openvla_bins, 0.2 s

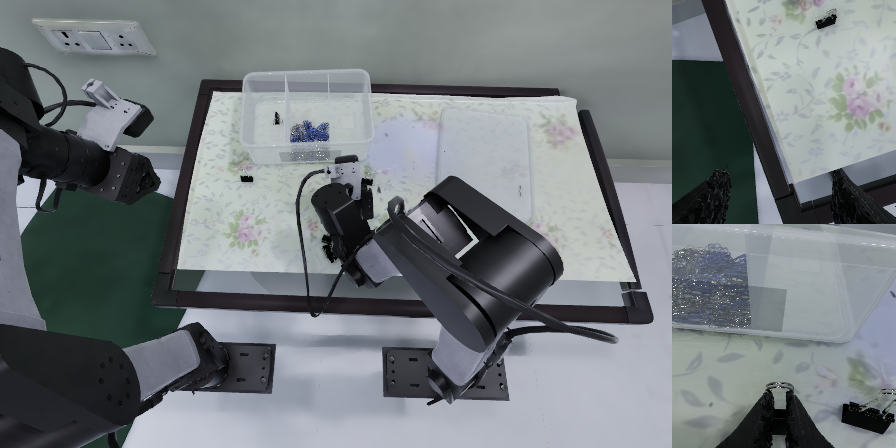R 15 -86 712, -4 -65 76, 99 -10 -4, 9. L -297 -69 523, 14 6 99, 93 35 -15, 52. Camera 662, 0 -38 -93

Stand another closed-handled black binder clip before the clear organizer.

128 130 134 128 128 127 13 128 128 128 128 128 128 143
